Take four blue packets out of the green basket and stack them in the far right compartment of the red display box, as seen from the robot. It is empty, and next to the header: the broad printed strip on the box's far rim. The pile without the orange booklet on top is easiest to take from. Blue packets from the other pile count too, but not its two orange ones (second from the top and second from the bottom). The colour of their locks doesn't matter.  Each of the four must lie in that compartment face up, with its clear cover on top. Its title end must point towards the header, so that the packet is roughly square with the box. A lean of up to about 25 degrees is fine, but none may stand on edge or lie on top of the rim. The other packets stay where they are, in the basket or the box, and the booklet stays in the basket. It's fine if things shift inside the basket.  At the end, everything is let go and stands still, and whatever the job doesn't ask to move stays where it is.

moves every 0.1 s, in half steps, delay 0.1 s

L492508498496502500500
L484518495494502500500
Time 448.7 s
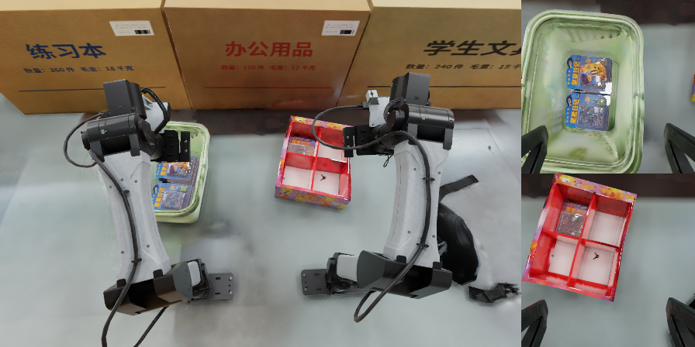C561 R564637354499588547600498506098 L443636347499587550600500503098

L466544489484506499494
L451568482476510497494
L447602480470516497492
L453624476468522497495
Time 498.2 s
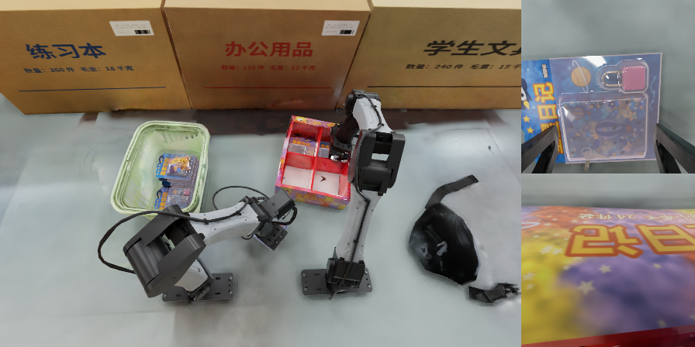C561 R564704390481598497480493402076 L506711320514598516577500436081

R500500506
R500500506
R502488508506500500500 L500486500
R502476510508500498500 L500472500
R503446514514500499500 L500430500502500498500
R503418518522500497500 L498394498
R503384518530500497500 L496352496506500494500
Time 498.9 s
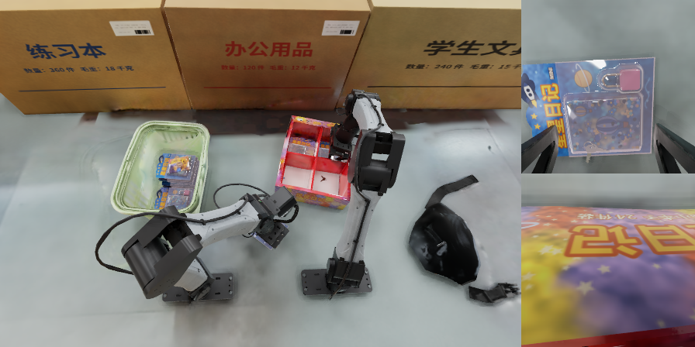C561 R564703390481598497480493402076 L507706321515597517577500436081

R503352520538498496500 L488334489504500496500
R492350504536492496500 L477332481502500500507
R479366485532486493500 L471336475498500504507
R450406444519470489500 L455348476498496506507
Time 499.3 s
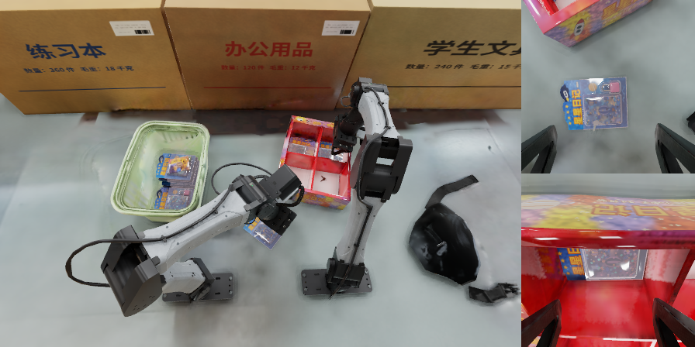C561 R564688391483598509480506402076 L511677323523594524577497436085

R424442411509456484500 L441356479498492506500
R403462386503444478504 L400392492496484508500
R401466380503440474500 L368420502496476508500
R407464380509438472506 L348464507494472510500
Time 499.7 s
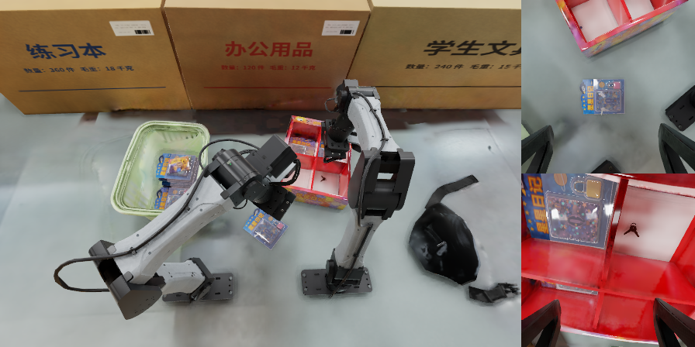C561 R550682376486599506502506400078 L503653326524593529581497442089

R413464382511438470500 L352486505494476508500
R417468380513440471500 L366498508496482506500
R417472382513442471500 L377504511496486504500
R421476384513448473505 L385508513498488504500
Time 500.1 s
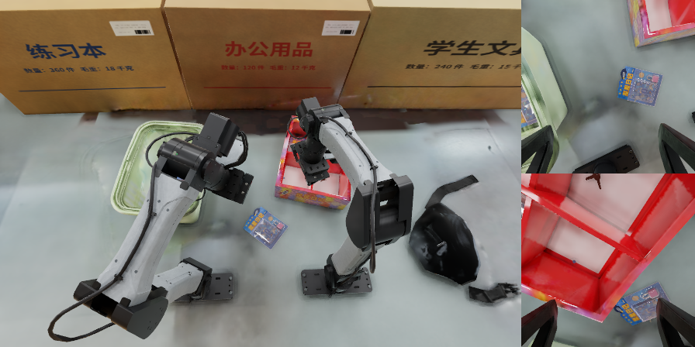C561 R532679354496600503538504407082 L478649331514593533593499463089

R425476391515452473505 L389508515498490502500
R433480397517458475505 L387508519498488502500
R436482401519462477500 L383508525498488500500
R446508414519468481500 L378508533500486500500
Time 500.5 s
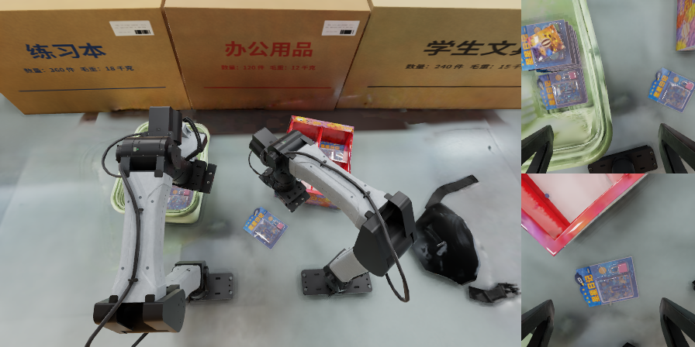C561 R515677334507599507566500425088 L456649335507594533598500480089

R451530426519474483500 L374504540504484500500
R470574457517484489500 L398530538504490500500
R473602485518492497500 L420556535504496500500
R479620511516500503500 L461600522500504500500
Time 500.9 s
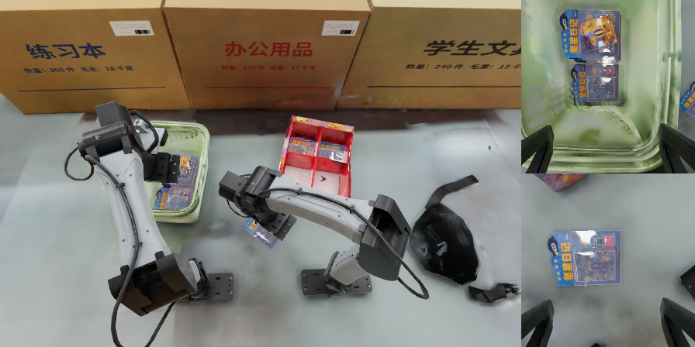C561 R509686318517598512579494439089 L435653339502595531600499496089

R477618525516502507500 L483634513498506500500
R469594533517500513500 L497650512498508502500
R464576534517500515500 L495646514502508504500
R466548535515500515500 L493630522506506508500
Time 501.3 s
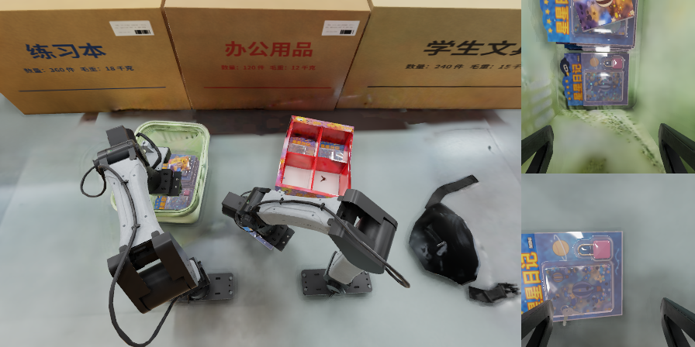C561 R510705318521597512578491439089 L433676338506597522600495496089

R471532533513500515500 L489624524506506510500
R477514527514500511500 L489606528506506508500
R483508521510500508500 L491592526506504508500
R489502518508500504500 L493560528510504508500
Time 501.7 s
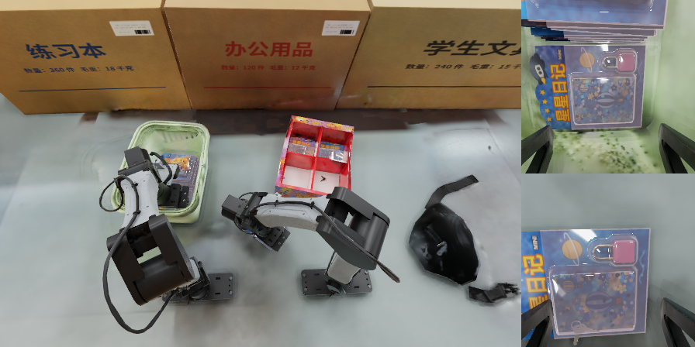C561 R507711320517597515579496438089 L432697338505598520600495496089

R491496516508498504500 L497542524510504506500
R495496514508498502500 L497524516508504504500
R495496514508498502500 L500516508
R497496512506500502500 L504510502
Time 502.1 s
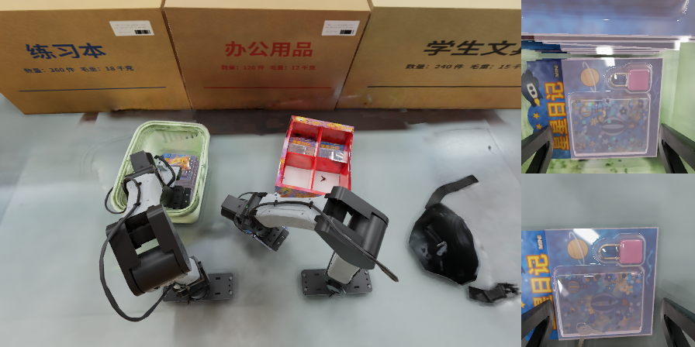C561 R506712320515598516579498438089 L431702341503597523600498494089

R500496510 L506510498
R500496506 L506510494
R500496502 L506510494
L504506496
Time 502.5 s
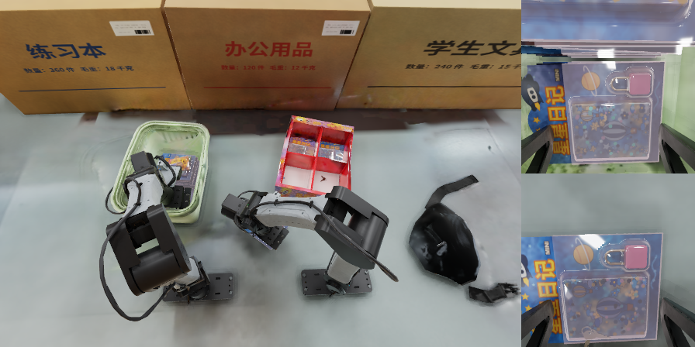C561 R506711322515597518579499438089 L431703342503597524600499494089

L502502498
hold
hold
hold
hold
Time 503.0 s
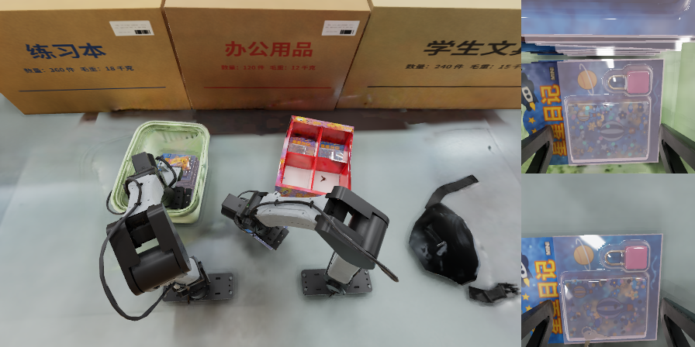C561 R506711322515597518579500438089 L432704342503597524600499493089

hold
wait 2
R500502500500498500495 L502502498500498502495
R500504500500498500495 L504506498500496502495
R498504500500498500490 L504504500500496502490
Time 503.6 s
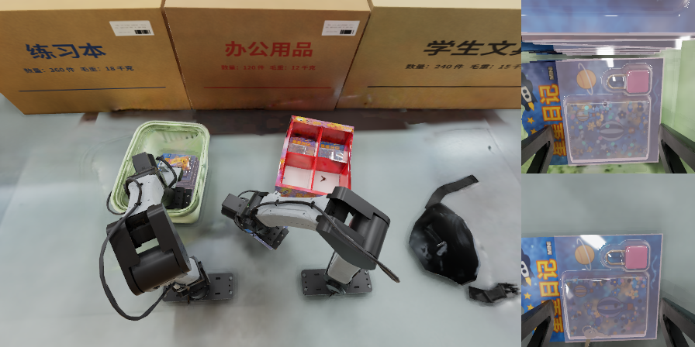C561 R506711322515597518579500438086 L432704341503597523600499493087

R496504502500500500490 L500500504502494500490
R496508502500500500490 L496502504502494500490
R498512502500500500494 L498508504502494500493
R498516500 L498510502502494500495
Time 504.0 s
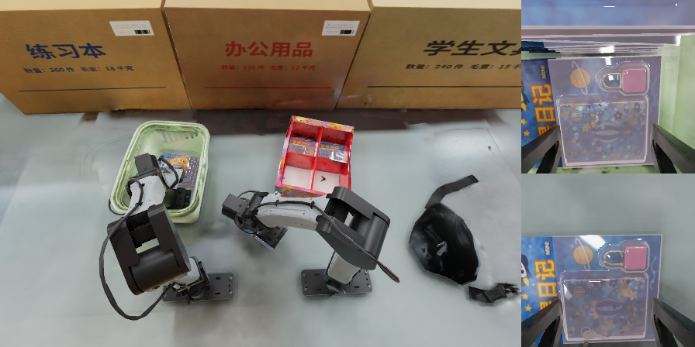C561 R506711322515597518579500439073 L433705341503597523600499493074

R500520500 L498512502
R498516500500500500495 L498510502500496500490
R498514502500500500495 L498510500500496500495
R500512500498500498490 L498510500500496500490
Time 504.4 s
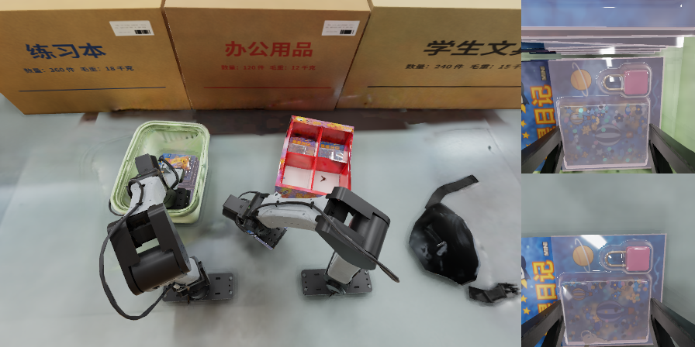C561 R506712322514597519579501439069 L433706341502597524600499493070

R500512500498500498495 L498510498500496500495
R498510500498500498495 L498510500500496500495
R498498500498500498495 L498498496500496500495
R500484500498500498505 L498486492500496500505
